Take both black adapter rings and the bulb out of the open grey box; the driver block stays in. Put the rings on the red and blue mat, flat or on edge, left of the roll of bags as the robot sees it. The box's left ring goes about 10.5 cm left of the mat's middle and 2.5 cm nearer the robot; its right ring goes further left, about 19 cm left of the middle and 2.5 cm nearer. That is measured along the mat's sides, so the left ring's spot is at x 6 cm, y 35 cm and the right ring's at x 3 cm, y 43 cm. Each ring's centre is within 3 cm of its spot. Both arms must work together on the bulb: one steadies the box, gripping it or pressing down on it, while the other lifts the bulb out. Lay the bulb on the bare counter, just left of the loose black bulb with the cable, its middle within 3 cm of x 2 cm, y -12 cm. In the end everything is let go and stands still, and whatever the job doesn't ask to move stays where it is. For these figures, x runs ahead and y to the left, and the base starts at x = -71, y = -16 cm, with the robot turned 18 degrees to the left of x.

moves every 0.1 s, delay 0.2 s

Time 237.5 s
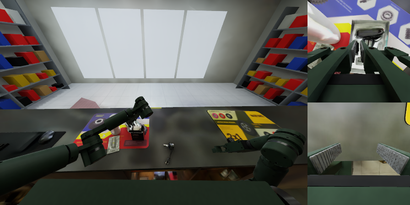C536 R612649322498595531600501501086e620637275 L451654379463590524571511570013e429597311 E500536

L500500500500500500495
L500500500500500500495
L500500500500500500495
hold
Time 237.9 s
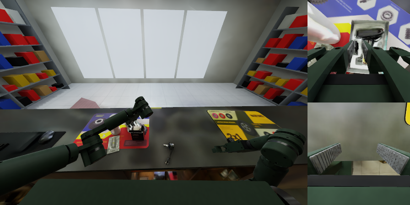C536 R612649322498595531600501501086e620637275 L451654379463590524571510570017e429598311 E500536

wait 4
L499499500501501499500
L499498499502502497500
L499500499501502498495
L499500500501501499495
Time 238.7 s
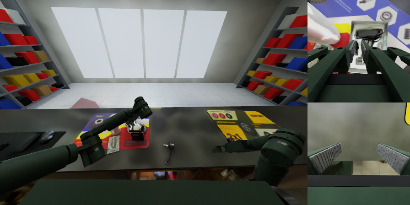C536 R612649322498595531600501501086e620637275 L451653379465590526572508569016e428599311 E500536

L500499500501500500495
L500500500500500500495
L500499500500500500495
L500499500500500500495
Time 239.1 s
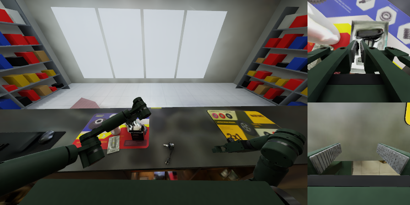C536 R612649322498595531600501501086e620637275 L450654379466590526572508569006e427600311 E500536

hold
hold
hold
hold
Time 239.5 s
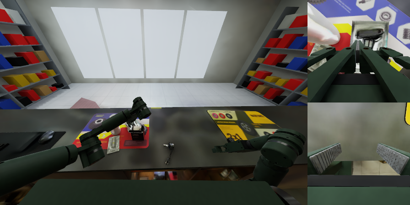C536 R612649322498595531600501501086e620637275 L450653379466590526572507569000e427600311 E500536

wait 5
L500497500
L500494500
L501493499501503499514
L502493499503506497514
L501497500502503498511
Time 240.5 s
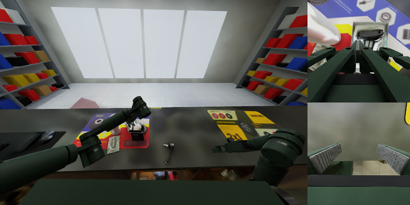C536 R612649322498595531600501501086e620637275 L451651379467590527574507567002e426600311 E500536

hold
hold
hold
L499500501
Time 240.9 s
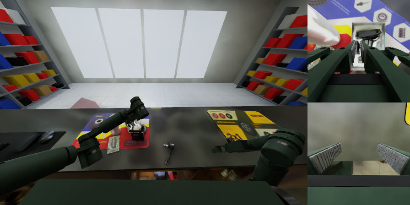C536 R612649322498595531600501501086e620637275 L451651379470590530576504565012e424603311 E500536

L499501501501501499500
L499502502
L498502502500500499500
L498501501501500499500
L499502501
L500503500
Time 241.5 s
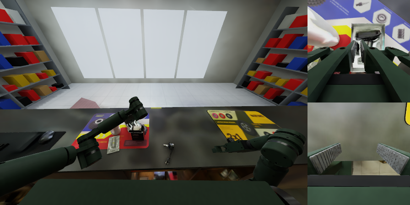C536 R612649322498595531600501501086e620637275 L450651379471590531576502565012e423604311 E500536

L500502500
L500502500
hold
L499502500
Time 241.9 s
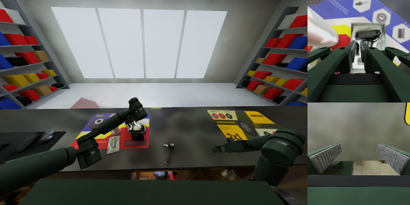C536 R612649322498595531600501501086e620637275 L450652379471590532576502565012e422605310 E500536

L499502500
L500502500e504504497
L500502500e504504496
L500502499
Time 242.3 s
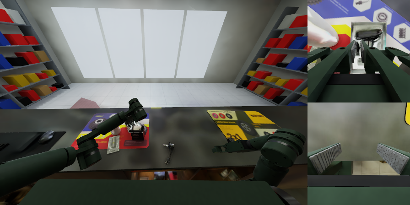C536 R612649322498595531600501501086e620637275 L450653380471590532576501565012e422605310 E500536

hold
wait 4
L500500500500500500496
hold
hold
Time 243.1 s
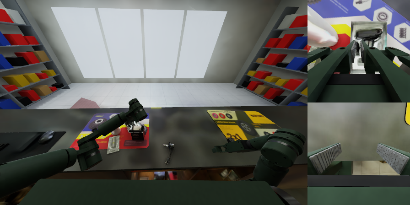C536 R612649322498595531600501501086e620637275 L450654379471590531576502565009e423606309 E500536

hold
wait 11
L500495501
L500491501499501500500
L501487500
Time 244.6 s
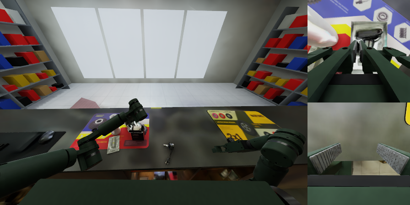C536 R612649322498595531600501501086e620637275 L450653380471590531576502565006e423605309 E500536

L501484501
L501480502
L501478501
L502481501
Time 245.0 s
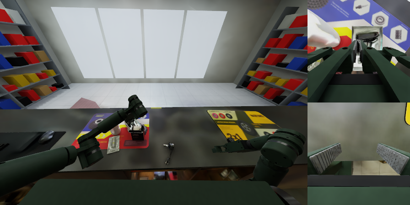C536 R612649322498595531600501501086e620637275 L450646380471591531577502564006e424602311 E500536

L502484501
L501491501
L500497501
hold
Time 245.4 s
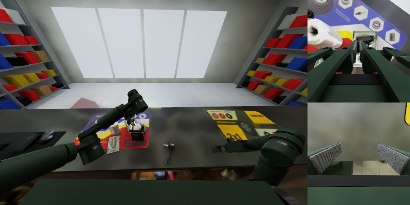C536 R612649322498595531600501501086e620637275 L451640380471591531576502564006e426598312 E500536

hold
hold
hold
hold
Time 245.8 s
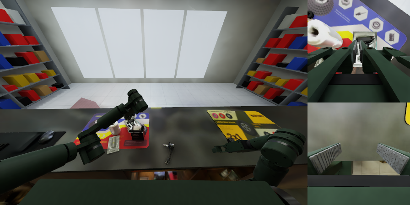C536 R612649322498595531600501501086e620637275 L451640380471591531577502564006e426598313 E500536

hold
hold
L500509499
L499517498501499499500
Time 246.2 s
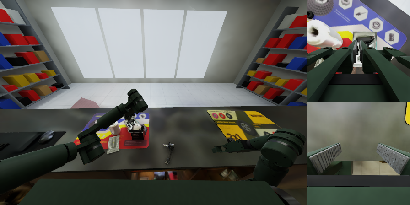C536 R612649322498595531600501501086e620637275 L451640380471591531577502564006e425599312 E500536

L499520498501499499508
L499521498500500500508
L499516498500500500506
L500512499
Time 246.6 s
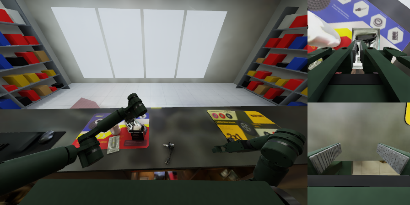C536 R612649322498595531600501501086e620637275 L451649379472591532576501565012e424603310 E500536

L500507500
hold
hold
hold
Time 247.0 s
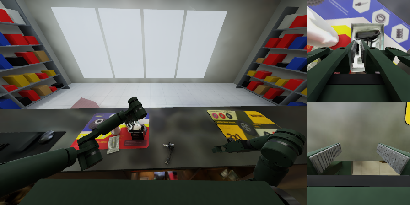C536 R612649322498595531600501501086e620637275 L451651379472591532576501564012e423605310 E500536

L499501500
L499501500499499501500
L499501500
L499501500
L499503500
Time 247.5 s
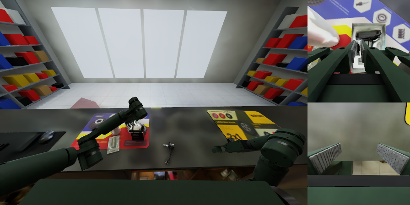C536 R612649322498595531600501501086e620637275 L450651379471591531576502565012e423605310 E500536

L500503500
L500502500
L499502500
L499502500
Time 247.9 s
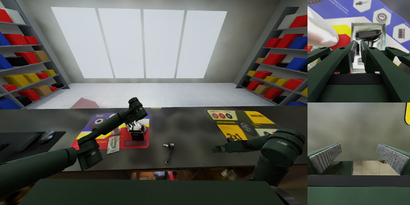C536 R612649322498595531600501501086e620637275 L450652380471591531576502565012e423605309 E500536

L500503500
L500503500
L499502499
L499501499500500500496
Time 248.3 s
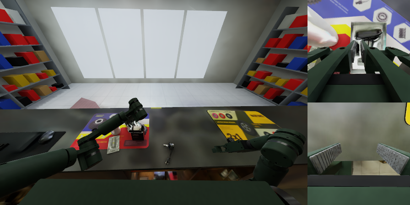C536 R612649322498595531600501501086e620637275 L450653379471591531576502565012e423606309 E500536

hold
hold
hold
hold
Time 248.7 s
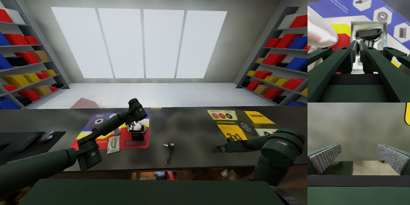C536 R612649322498595531600501501086e620637275 L450654379471591531576502565008e423606309 E500536

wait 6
L500500500500500500495
L500500500500500500495
L500499500500500500495
L500499500500500500495
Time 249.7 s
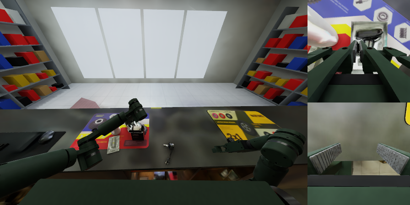C536 R612649322498595531600501501086e620637275 L450654379471591531576502565007e423606309 E500536

L500500500500500500495
L500500500500500500507
hold
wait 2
L500495501
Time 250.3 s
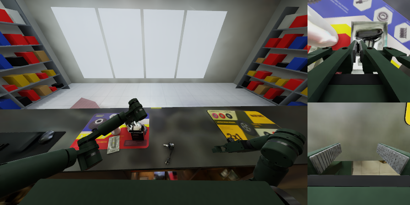C536 R612649322498595531600501501086e620637275 L450654379471591531576502565007e423606309 E500536

L500491501
L501487501
L501484500
L501481501
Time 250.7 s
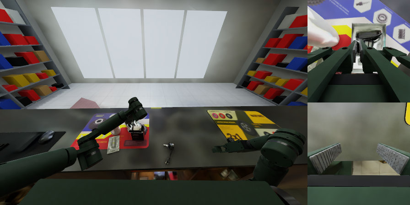C536 R612649322498595531600501501086e620637275 L450650380471591531576502565007e424604310 E500536

L502478502
L502480501
L501484501
L501491501
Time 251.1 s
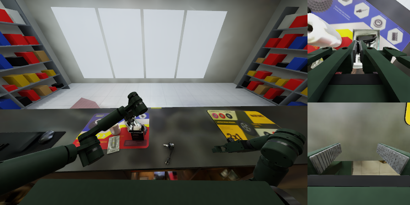C536 R612649322498595531600501501086e620637275 L451642380471591531576502565007e425600312 E500536

L501498501
L500500500
hold
hold
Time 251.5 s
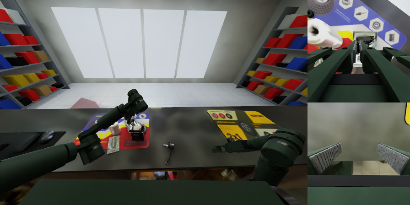C536 R612649322498595531600501501086e620637275 L450640380472591531577502564007e423598313 E500536

L492499505500503500500
L485499509500505500500
L473498515500508501500
L464498520500511501500
L456498522500512501500
L450498523500514501500
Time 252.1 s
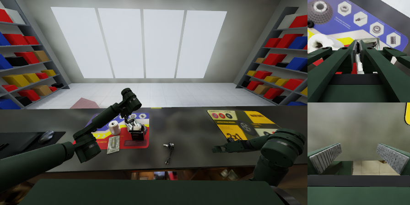C536 R612649322498595531600501501086e620637275 L437639388476590535585503552007e411600314 E500536

L447501512500515501500
L445505501500515501500
L447509487500515500500
L450511475499515501500
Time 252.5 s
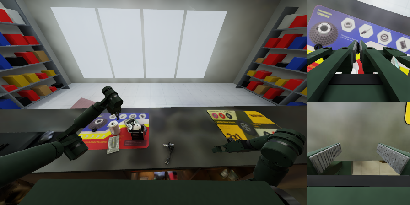C536 R612649322498595531600501501086e620637275 L417640392483590540595504532007e392604311 E500536

L455513471499514501500e455523468
L458513469500512501500e459522464
L469517475500509501500
L479520483499506500500
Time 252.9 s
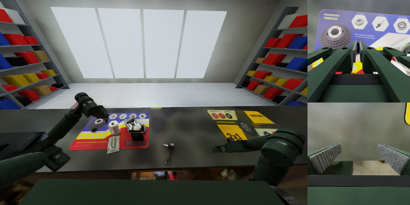C536 R612649322498595532600501501086e620637276 L397645380491590542599505511007e372613300 E500536

L489519491499503500500
L497519498
L499514499
L499509499
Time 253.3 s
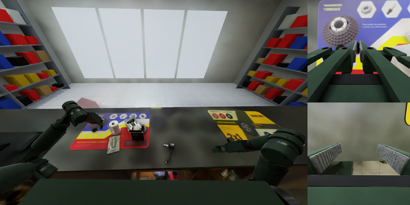C536 R612649322498595532600501501086e620637275 L392653376494590542600505505007e364618290 E500536

L500504500500500500519
L500501499500500500519
L500500500500500500514
hold
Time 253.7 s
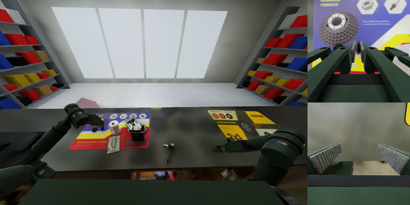C536 R612649322498595532600501501086e620637275 L392655376493591542600505505022e363619289 E500536

hold
hold
hold
hold
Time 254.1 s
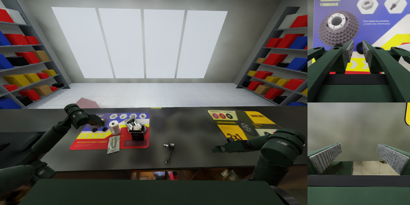C536 R612649322498595532600501501086e620637275 L392656376493591542600505505024e363618290 E500536

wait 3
L500490500
L500480500
L500469501
L501462501
L501469501
L500478501
